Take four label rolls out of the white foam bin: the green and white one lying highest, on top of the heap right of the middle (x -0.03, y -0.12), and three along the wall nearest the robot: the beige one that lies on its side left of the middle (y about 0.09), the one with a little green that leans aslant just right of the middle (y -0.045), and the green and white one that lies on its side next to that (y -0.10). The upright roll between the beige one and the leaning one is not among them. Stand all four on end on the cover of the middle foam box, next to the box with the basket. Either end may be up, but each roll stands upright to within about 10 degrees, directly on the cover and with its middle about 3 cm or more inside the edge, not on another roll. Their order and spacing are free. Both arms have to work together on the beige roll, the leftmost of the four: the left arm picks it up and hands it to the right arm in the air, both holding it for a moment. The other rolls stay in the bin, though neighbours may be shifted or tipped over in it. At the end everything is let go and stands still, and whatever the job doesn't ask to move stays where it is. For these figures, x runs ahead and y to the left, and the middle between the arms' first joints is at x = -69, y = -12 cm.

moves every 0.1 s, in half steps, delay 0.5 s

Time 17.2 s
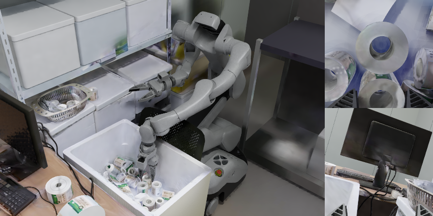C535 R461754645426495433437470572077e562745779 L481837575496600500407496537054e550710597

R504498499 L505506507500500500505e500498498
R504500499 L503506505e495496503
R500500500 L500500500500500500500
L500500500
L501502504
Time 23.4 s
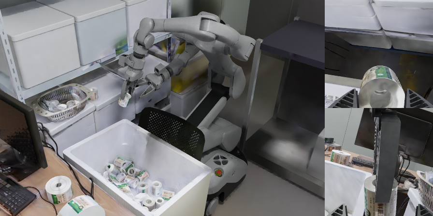C535 R461751647432509427428470563077e564739784 L456750635468595500556518581053e553640623

R488506486
R470512471498498500500
R456516459496498501500
R446510455
R447508451
R459502463
R471498475
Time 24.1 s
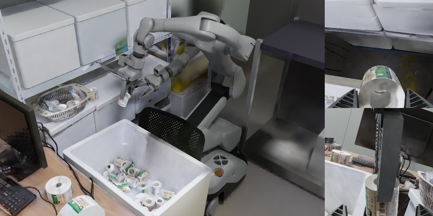C535 R460752645433509427428470562077e563742781 L456749635468595500556519581053e553640623

R483498489500500500495
R492500497500500500495
R496502499500500500490
R498500500498500500490
R498498500498500500490e505500495
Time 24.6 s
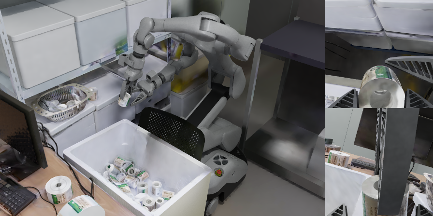C535 R449754634433507426428470562077e556756770 L456749635468595500556519581053e553640623

R498500500500500498490
R496500501500500500490
R498502502500500500490
R500502500500500500490
R500502500500500498495
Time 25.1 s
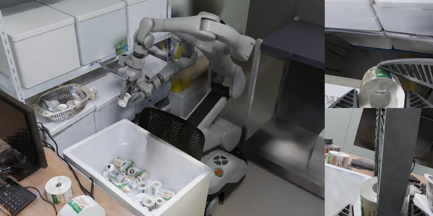C535 R449754633433507426428470562061e555757768 L456749635468595500556519581053e553640623

R498502500500500498495
R500502500500500500495
R500502500500500500505
hold
hold
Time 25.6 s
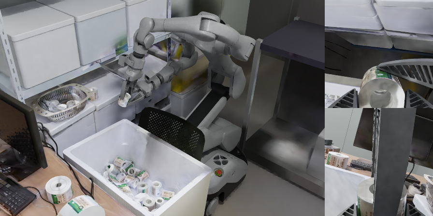C535 R448754633433507426428470562053e556758768 L456749635468595500556519581053e553640623

hold
L500500500500500500514
L500500500500500500513
L502500498500500500508
L502502498
hold
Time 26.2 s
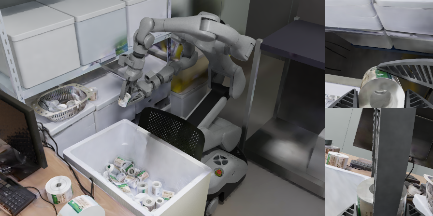C535 R448754634433507426428470562053e556758767 L456749635468595500556519581053e553640623

hold
L507490497
L511480496500498500500
L519472481502492498500
L528472466507486497500e524476500
R494502509 L529490444511478496500e522486487
R489502517 L524504427513472496500
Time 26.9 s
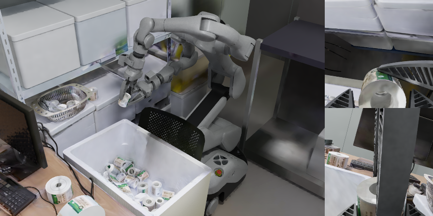C535 R448754633433507426428471562053e556757768 L455749635467595501556519581064e554639623

R483502532496502497500 L523532417517466495495
R475502545492502497500 L526552409519462493495
R465506555489506492500 L524566411521460493495
R460508563486510488500 L520572414521460493500
R452508573484516483500 L516578422521462495500e488546462
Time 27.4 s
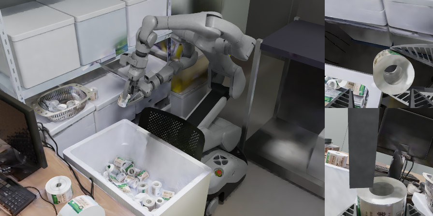C535 R447755635433508426428470562053e556757768 L460744626469595503545512589064e558638619

R447510581483522479500 L513580427521462495500e485550465
R446510585489528478500 L506578434519462497500
R446508587496532477500 L505586440521460495500
R447516583500532476500 L508594449521460495500
R447516579501532478500 L509598453519460493500
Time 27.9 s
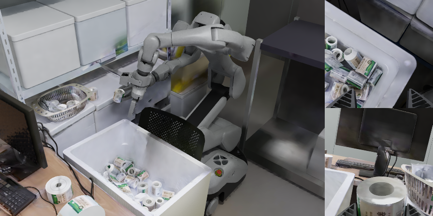C535 R437757650428506431431484570053e561753769 L465760605472595509512494599058e557647608

R451518565503528482500 L514600460515460492500
R455522554504524485500 L518602464513460492500
R462528539504516488500 L521602467514458490500
R466528525501510494500 L523602467512458490500
R475526514501506496500e478516499 L527602470508460487500e506576473
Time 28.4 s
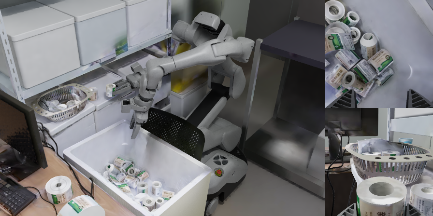C535 R425761670416519449448498585053e567753762 L465777592470594515481478596058e554660601

R483520505e478510511 L531602472508460487500e510580473
R490510502 L538600478508460487500
R494502501 L536590477506464487500
R496500501 L529570482504474488500
L527560486504480490500e512558488
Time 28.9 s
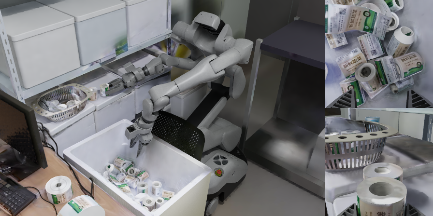C535 R415770681412531464462501593053e564760751 L467802582471595513443472578058e552678595

R498498500500502500521 L517542495503486492500e519548485
R498498500500502500521e490502513 L530544492503488492500
R500498498500500500513e492500515 L522528501503494494500
L510510502
L503504505
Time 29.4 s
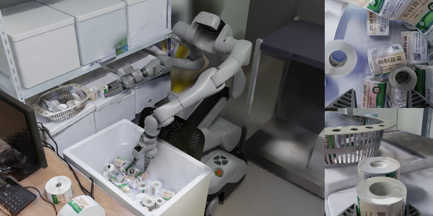C535 R413771682412531464462500592053e562761752 L471818577476596511422474558058e553692592

L503504505
L503504505
L503504505
L503504505
L501502504
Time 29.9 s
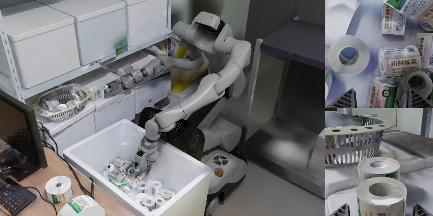C535 R413771682412531464462500593071e561761753 L474824576478597510418476553058e554697591

L501502504
L501502504
L502502502
L502502502
L501502504
L501502504
L501502504
L501500504
L501500504
L501500504
L501500504
L501500504
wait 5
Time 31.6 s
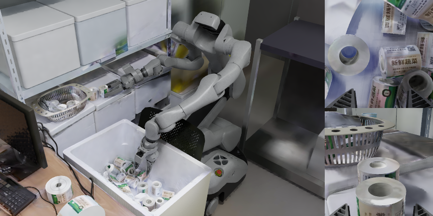C535 R413771682412531464462500593071e561761753 L474824576479597510418476553058e554698591

hold
R508498503 L500506500
R517494505498496500500 L502512500500496500500
R540488502496492499500 L503526505500492498500e511524494
R556484503494488501500 L505536509501490496500
R574488481486484500500 L513552510501490494500
R583492464480482499500 L507552509501492496500
R582492444474478498500e539432551 L500544512500494498500e494542513
R580494430470476499500e520452538 L498538512500496498500e494540515
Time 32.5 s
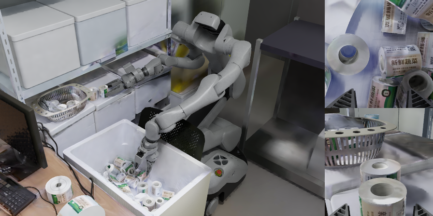C535 R416769682412530462461501592071e563758756 L474825576478597510417476551058e555699591

R574494418467474503500 L502536514
R566492415467474503500 L503532517
R560488414469472503500 L500520510
R557482410469472507500 L500514510
R552482417470474508500 L505510507
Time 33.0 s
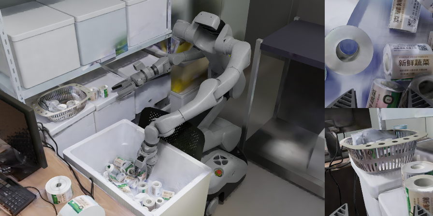C535 R434764672420520443446516582071e574744767 L473834578479597509413477545057e554705592

R546482424473474506500 L508506503
R536484437479480507500 L512504498
R528486448483484505500 L517504493
R518488462489488504500 L518504489e519510485
R512492474493492503500 L517502484e519508485
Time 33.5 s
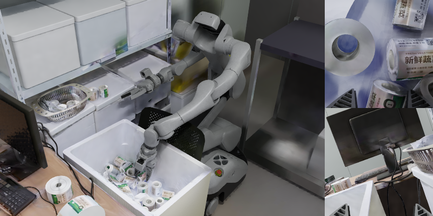C535 R452760647439495421425535556071e572746768 L473838579480598509413478543057e552709595

R508496485 L525510494
R503498492 L521508493
R503498496 L516504490
R503500496 L511502492
R503500496 L509498495
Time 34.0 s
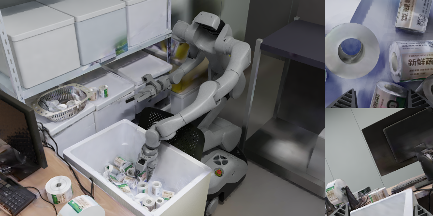C535 R459757636450483415417538541072e566752765 L475838577479597509413477544057e555710593

R503500496 L505496497
R503500496 L501496496
R503500496 L499496496
R503498496
hold
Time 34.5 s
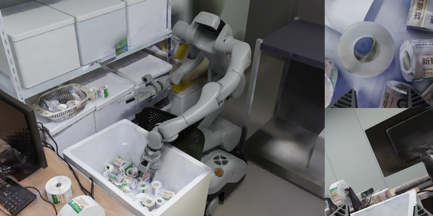C535 R459757636451482415417538540072e566753765 L478838576480597510413477544057e557710591

hold
hold
hold
hold
hold
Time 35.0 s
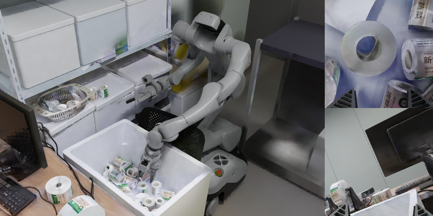C535 R460757635451482415417539540072e566753765 L478838576480598510413478544057e558710590

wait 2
L495496505
L491492509
L477496515500502502500
L471504518497504504500
L479512517
L488518512
L495522507
L498520510
L502514510
L505510509
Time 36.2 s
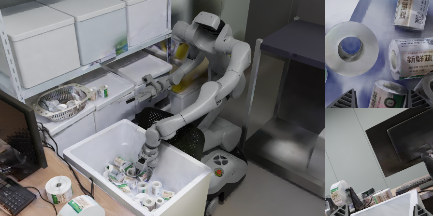C535 R460757635451482415417539540072e566753764 L473837579479597509414477546057e555710592

L510506504
L514504500
L517504495
L514502490
L514500488
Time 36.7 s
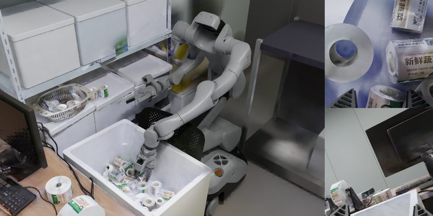C535 R460757635451482415417539540072e566753764 L472839578479597507414478546057e552711595

L514500488
L511500494
L507502497
L504504499
L504504499
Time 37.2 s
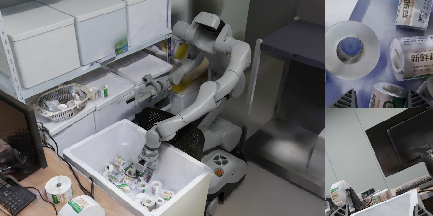C535 R460757635451482415417539540072e566753764 L475839578479597509414477546057e555711593

L504504501
L504504501
L504504501
L504504501
L504504501
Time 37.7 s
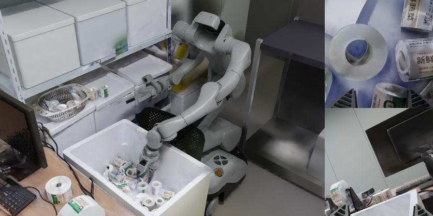C535 R460757635451482415417539540072e566753764 L476839576479597508414477546057e556710592

L504502501
L504504501
L502504500
hold
L504502501
L504502501
L504502501
L502504500
hold
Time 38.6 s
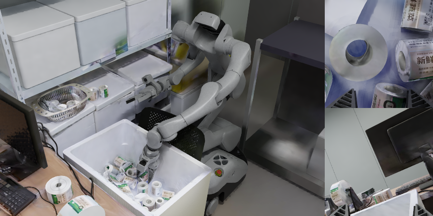C535 R460757635451482415417539540072e566753764 L476839576479597508414477546057e556710592

hold
L504502501
L504502501
L497502506
L493502509500496500500
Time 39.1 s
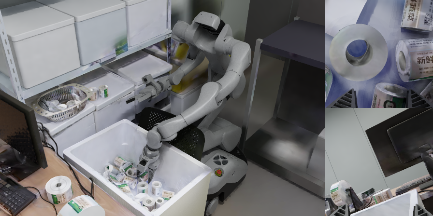C535 R460757635451482415417539540072e566753764 L476839576479597508414477546057e556710592

L490504513502492500500
L488508514502490500500
L490512513502494500500
L492514513
L495514507
L499514508
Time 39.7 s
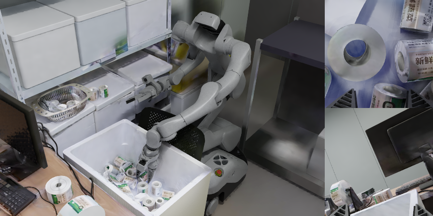C535 R460757635451482415417539540072e566753764 L475839577479597508413478544057e556711592

L501514506
L501512506
L501508506500500498495
L501506506500500500495
L501504506500500500490
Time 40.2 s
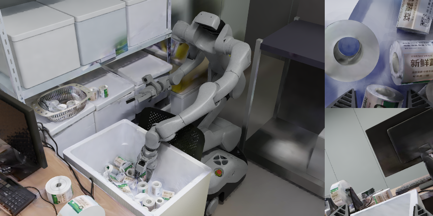C535 R460757635451482415417539540072e566753764 L473841578478597508412477541057e554712594

L502504500500500500490e500504502
L502504500500500500490
L501504504500500500490
L501502504500500500495
L502502502502500498495e495504507
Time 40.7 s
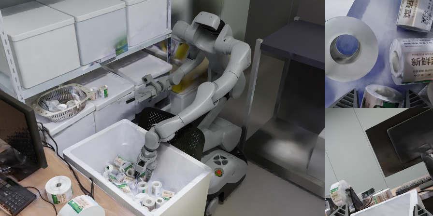C535 R460757635451482415417539540072e566753764 L472842579478597507412477541050e553713596

L502502502502500498495e493504509
L510514516502500498505e498502502
L506510511
L500500500
L500500500
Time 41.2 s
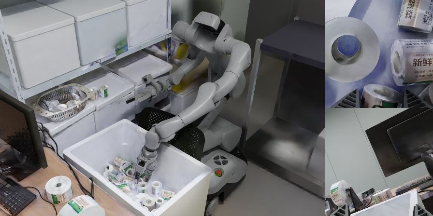C535 R460757635451482415417539540072e566753764 L472842578478597507412477541047e554713595

L498498502
L495496503
L496498499
hold
hold
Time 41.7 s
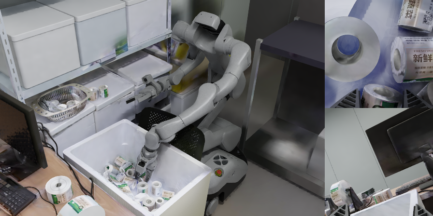C535 R460757635451482415417539540072e566753764 L473842578479597508411477540047e554714595

hold
hold
hold
hold
hold
